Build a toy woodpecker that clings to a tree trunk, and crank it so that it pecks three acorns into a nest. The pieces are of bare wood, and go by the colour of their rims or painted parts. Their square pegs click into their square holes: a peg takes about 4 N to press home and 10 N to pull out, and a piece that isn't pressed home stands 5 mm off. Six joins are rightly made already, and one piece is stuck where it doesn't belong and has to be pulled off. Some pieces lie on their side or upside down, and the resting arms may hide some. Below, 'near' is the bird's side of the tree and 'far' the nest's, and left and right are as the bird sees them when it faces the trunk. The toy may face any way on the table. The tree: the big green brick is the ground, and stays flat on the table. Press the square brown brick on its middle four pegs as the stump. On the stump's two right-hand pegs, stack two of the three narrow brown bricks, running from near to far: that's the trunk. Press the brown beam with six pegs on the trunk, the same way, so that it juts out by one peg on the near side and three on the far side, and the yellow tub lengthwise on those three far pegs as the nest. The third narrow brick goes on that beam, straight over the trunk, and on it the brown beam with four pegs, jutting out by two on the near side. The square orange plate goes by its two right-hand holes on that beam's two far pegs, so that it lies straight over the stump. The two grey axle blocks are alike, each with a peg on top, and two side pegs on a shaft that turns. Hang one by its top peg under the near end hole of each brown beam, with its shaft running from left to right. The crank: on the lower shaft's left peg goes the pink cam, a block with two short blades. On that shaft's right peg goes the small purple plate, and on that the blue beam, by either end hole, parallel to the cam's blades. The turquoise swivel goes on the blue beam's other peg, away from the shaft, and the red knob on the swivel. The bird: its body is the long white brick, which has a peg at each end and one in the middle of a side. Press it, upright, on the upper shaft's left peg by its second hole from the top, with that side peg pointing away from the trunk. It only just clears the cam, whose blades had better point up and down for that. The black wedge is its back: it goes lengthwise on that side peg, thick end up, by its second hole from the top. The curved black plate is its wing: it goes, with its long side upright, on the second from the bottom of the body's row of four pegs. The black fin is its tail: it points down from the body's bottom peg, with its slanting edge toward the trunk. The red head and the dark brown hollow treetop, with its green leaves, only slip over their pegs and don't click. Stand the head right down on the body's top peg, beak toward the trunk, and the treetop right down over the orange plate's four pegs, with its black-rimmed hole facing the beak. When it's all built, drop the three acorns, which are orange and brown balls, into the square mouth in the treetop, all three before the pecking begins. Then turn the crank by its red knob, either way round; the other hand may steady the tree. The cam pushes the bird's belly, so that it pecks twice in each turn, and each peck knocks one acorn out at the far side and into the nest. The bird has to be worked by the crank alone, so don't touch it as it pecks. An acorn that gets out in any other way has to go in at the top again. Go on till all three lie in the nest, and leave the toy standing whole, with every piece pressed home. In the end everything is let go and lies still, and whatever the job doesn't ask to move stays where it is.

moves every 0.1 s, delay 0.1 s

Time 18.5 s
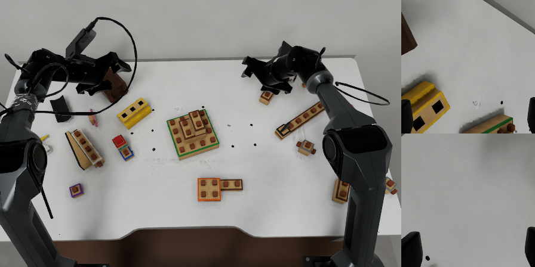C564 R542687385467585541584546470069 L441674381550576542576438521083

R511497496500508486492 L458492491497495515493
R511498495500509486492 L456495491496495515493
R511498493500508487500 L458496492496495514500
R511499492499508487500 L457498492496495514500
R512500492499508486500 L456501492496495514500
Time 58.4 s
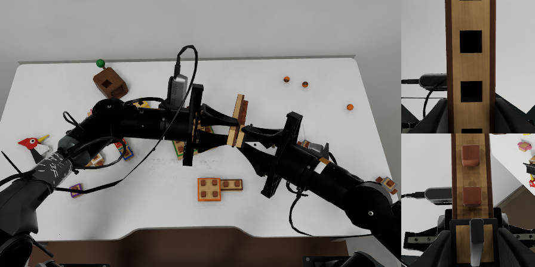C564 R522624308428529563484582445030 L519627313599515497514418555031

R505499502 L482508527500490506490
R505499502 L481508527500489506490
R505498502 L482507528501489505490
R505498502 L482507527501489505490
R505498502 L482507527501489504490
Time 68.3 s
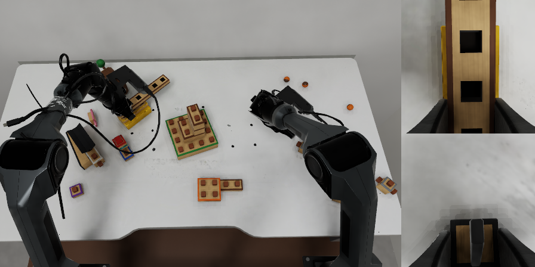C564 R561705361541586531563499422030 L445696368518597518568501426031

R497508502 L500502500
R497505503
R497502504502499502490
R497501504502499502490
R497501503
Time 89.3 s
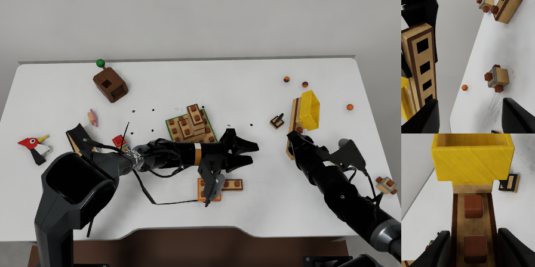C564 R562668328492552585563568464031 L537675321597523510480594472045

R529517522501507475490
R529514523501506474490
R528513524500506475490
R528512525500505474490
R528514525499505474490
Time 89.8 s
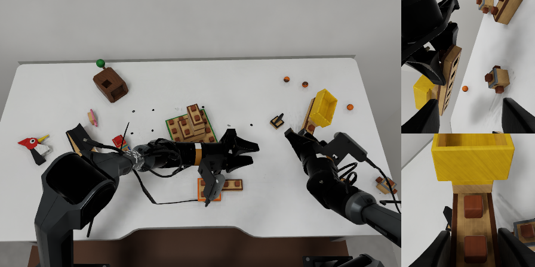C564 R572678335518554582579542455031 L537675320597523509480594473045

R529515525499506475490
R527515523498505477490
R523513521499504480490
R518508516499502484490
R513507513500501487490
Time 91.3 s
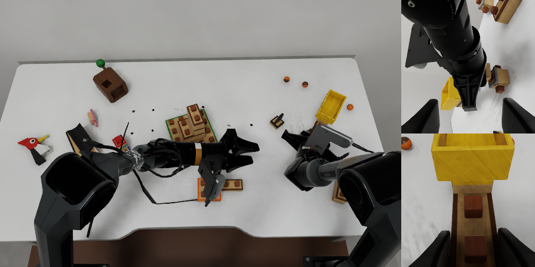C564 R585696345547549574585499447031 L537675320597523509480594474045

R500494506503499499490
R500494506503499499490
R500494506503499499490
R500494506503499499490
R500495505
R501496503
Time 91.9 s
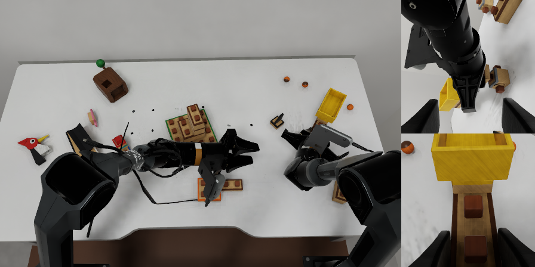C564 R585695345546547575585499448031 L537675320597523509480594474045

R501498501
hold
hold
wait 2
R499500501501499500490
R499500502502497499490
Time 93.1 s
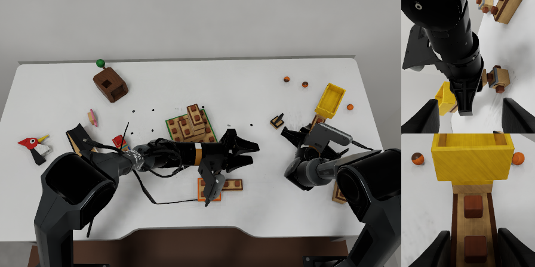C564 R585694348544543579587501450031 L537675320597523509480594474045

R502504495
R502504495
R501503496
R501501498
hold
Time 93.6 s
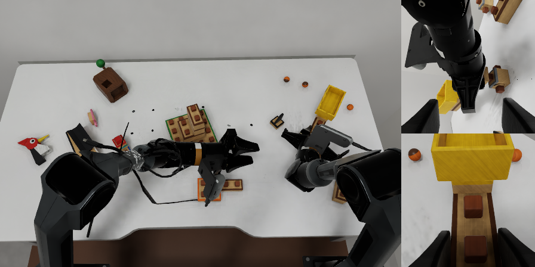C564 R585695347545544578587500450031 L537675320597523509480594474045

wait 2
R500502499498501500490
R500504499496501500490
R500506498496501499490
R499506499497501500490
R498505500
R498506500
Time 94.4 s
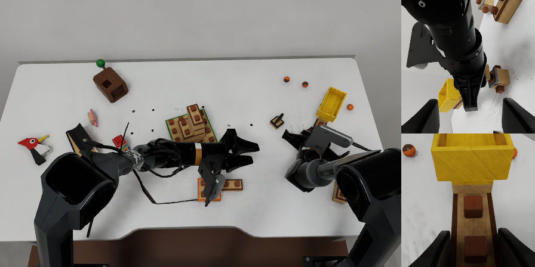C564 R586696346546545577586498450031 L537675320597523509480594474045

R498507502
R498507503499500502490
R497508502
R497508502
R497508501
R497508501
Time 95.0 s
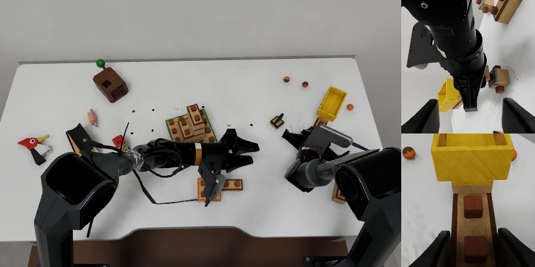C564 R586696346546544577586498449031 L537675320597523509480594474045

R497508501
R497507501
R497507501
R497507500
R497507499
R497507499
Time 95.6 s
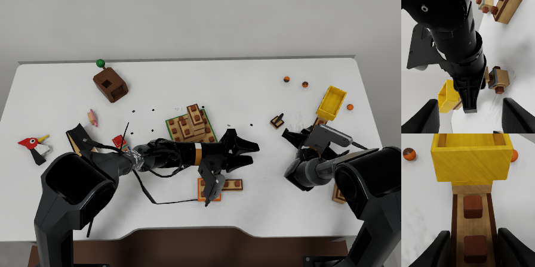C564 R586696347546544577586498449031 L537675320597523509480594474045

R497507499
R499501499499500500490
R500496500
R498495500500500501490
R496493501
R496495501
R497496500
R498496500
R498496500
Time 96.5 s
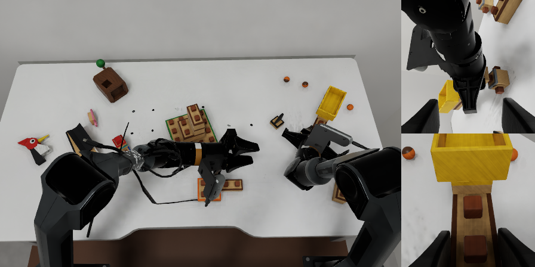C564 R586696347547544576586498449031 L537675320597523509480594474045

R498496500
R498496500
R498495500
R498496500
R498496501
R499496501
R500496501
R501496501
R501496501
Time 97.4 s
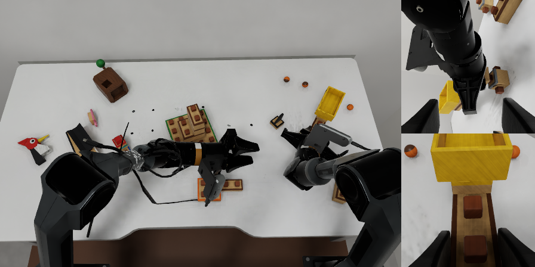C564 R585696347546545576586499449031 L537675320597523509480594474045

R501497501
R501498501
R501498501
R501498501
hold
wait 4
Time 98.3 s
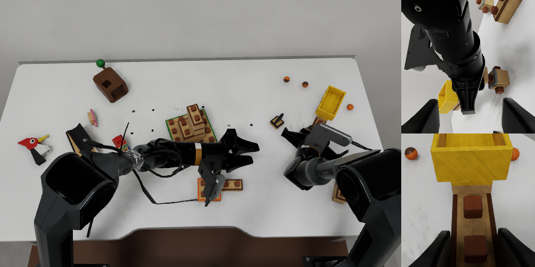C564 R585695347546545577586499449031 L537675320597523509480594474045

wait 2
R500502500
R499503500
R500505499
R500507499499500500490
R500508498
R499509498
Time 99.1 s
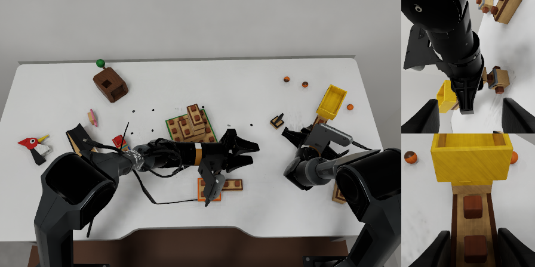C564 R586695347547544577586499448031 L537675320597523509480594474045

R499508500
R499509501
R498508501
R498506501
R499506500
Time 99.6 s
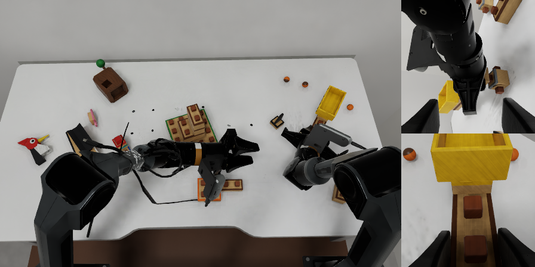C564 R586696347547544577585499448031 L537675320597523509480594474045

R499506500
R499506499
R499506499
R499506499
R499505499
R499506498
R499505498
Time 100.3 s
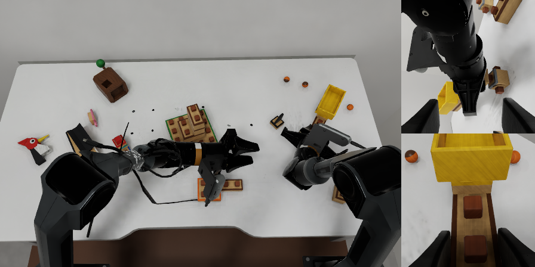C564 R586696348547543577586499449031 L537675320597523509480594474045

R499505498
R499505498
R499505498
R500500499500500500490
R500496500
R499495499
R498494497500500501490
R498495497
R499497497
R500496497
R500496497
R500496497
R500496497
R500496497
R500496498
R501496499
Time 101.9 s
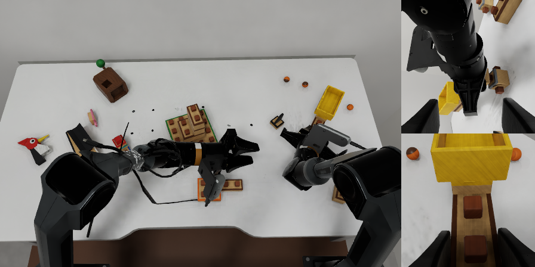C564 R585696347546544577586499449031 L537675320597523509480594474045

R501496500
R501496501
R501497502
R501497502
R501498501
R501498501
R501498501
R501498501
R501498501
R500498501
hold
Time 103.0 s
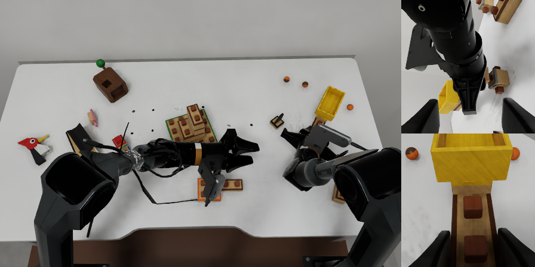C564 R585695347546544577586500449031 L537675320597523509480594474045

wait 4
R500501500500499499490
R500503500501499498490
R501504499
R500507498499499498490
R500510497497499499490
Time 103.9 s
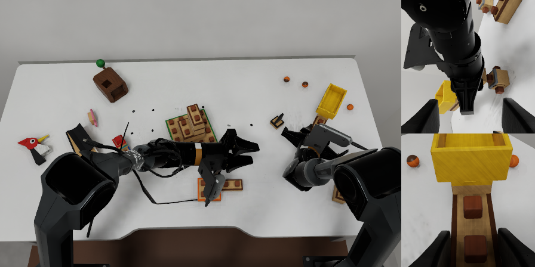C564 R585694347547541578586500448031 L537675320597523509480594474045

R500510497496499499490
R499510498497499499490
R499511499498499499490
R499510499
R499507500
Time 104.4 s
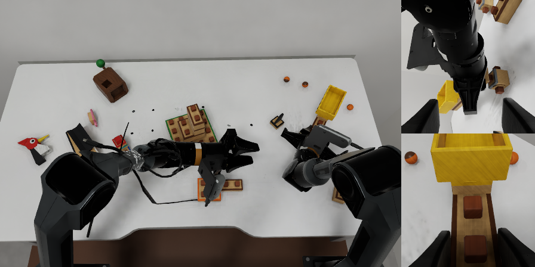C564 R586695347547541578586499448031 L537675320597523509480594474045

R499507499
R499507499
R499507499
R499507499
R499507499
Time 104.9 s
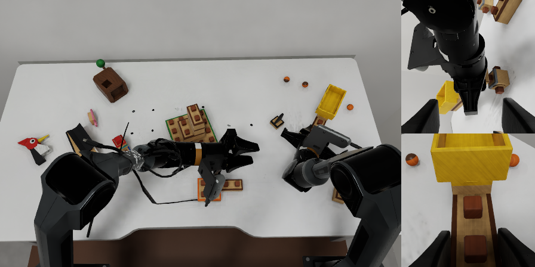C564 R586695347547540578586499449031 L537675320597523509480594474045

R499507498
R499506498
R499506498
R499501499499500501490
R500495500500500500490
R500495499499500501490
R499495498499501503490
R499496498499501503490
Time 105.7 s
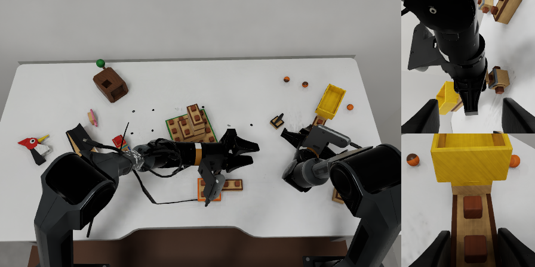C564 R585695348547540579586499449031 L537675320597523509480594474045

R500497499
R501496499
R500495500
R500495500
R501496500
R501496500
R501494500
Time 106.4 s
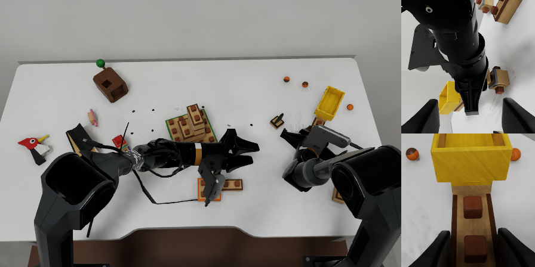C564 R585696347546543577586499449031 L537675320597523509480594474045

R501493501
R501494501
R501497501
R501498501
R500498501
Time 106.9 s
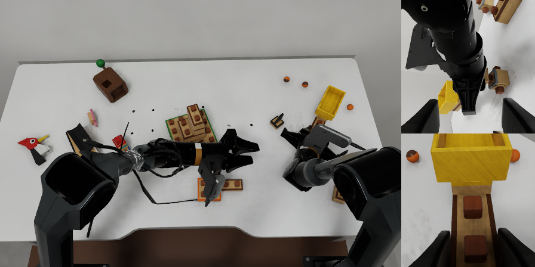C564 R585695347546543578586500449031 L537675320597523509480594474045

R500498501
R500498501
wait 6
R499502499499499499490
R498505498498499499490
R499506498
R499508497497499499490
R500508497
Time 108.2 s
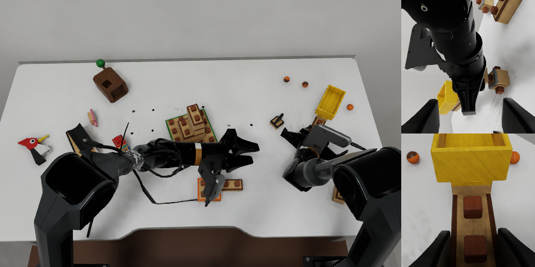C564 R585695347547542578586499449031 L537675320597523509480594474045

R500508497497500499490
R499509499498500500490
R499510500
R499509500
R499507501
R498506500
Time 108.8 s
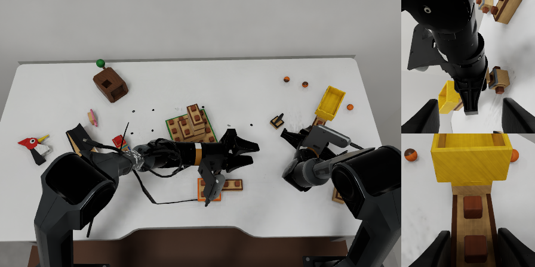C564 R585696347547543577586499448031 L537675320597523509480594474045

R498506500
R498506500
R498506500
R498505500
R498503500
R499502500
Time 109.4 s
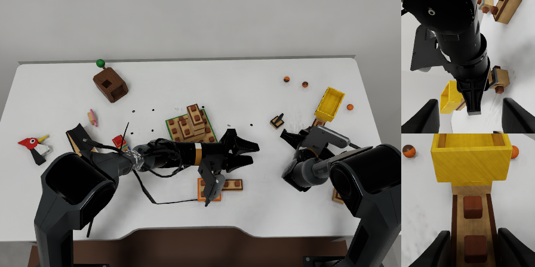C564 R585697347547543577586498448031 L537675320597523509480594474045

hold
hold
R497515494495499502490
R495529488489499505490
R494533486488499505490
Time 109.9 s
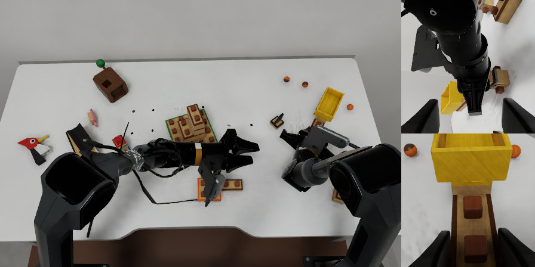C564 R585698347547543577586498449031 L537675320597523509480594474045

R494540480484499505490
R495545475481499505490
R494544476481499506490
R494543476481499506490
R495543476482499507490
R495543476483499507490
R494543476483499506490
R493542476483499505490
R494542476483499505490
R494542476482499506490
R496528482487499504490
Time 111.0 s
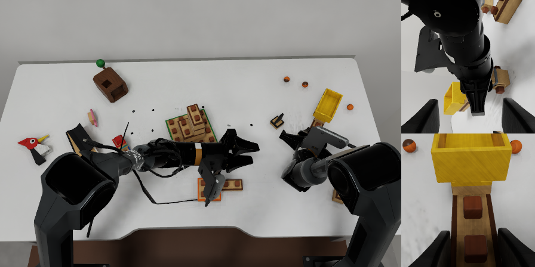C564 R585699347547544577586498449031 L537675320597523509480594474045

R498513489493499502490
R500499495498500500490
R502486501502500499490
R501490500
R502493499
R503496498
R503497498
R502497498
R502497498
R503497498
R503497498
R502497498
R502497498
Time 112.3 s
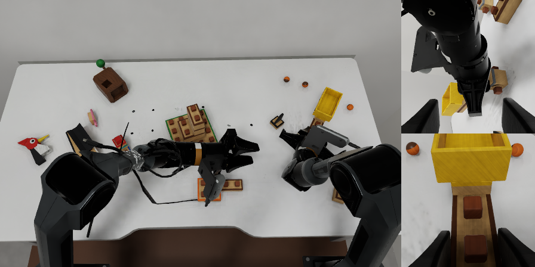C564 R585697347546544577586499449031 L537675320597523509480594474045

R502498499
R502499499
hold
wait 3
L486501506500494504500
L472502512500487508500
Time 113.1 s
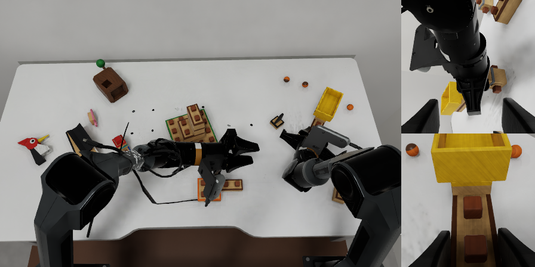C564 R585697347546544577586498449031 L536675320597524510480594474045

L472503513500487508500
R496485500501499501490 L468504516500485508500
R492471501502497501490 L466504517500484509500
R491466501502497502490 L467504516500485509500
R479473500501493502490 L467503516500485509500
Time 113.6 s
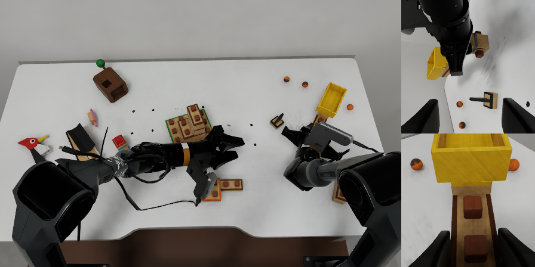C564 R585690347546541579586500450031 L526674325591533526474592471045

R468479499501489503490 L467503515500485509500
R459480500501486503490 L466503515500485509500
R468487500500489502490 L474504512500489507500
R467490500499489501490 L474504511499489507500
R463489500499488502490 L471504512499487508500
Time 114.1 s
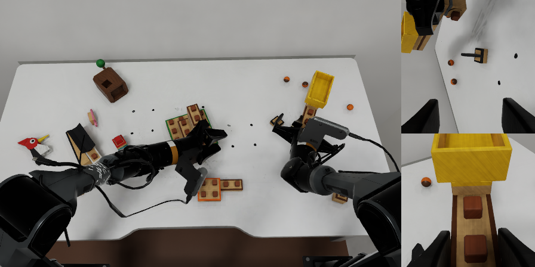C564 R574680347535539585592503461031 L516674330581542541470590468045

R456486501499486502490 L467503513499485509500
R464488503500489502490 L473504511499488507500
R462488504500489502490 L473504510499489507508
R459487503500488502490 L471504511498488507508
R453485503500485502490 L466504512498486508505
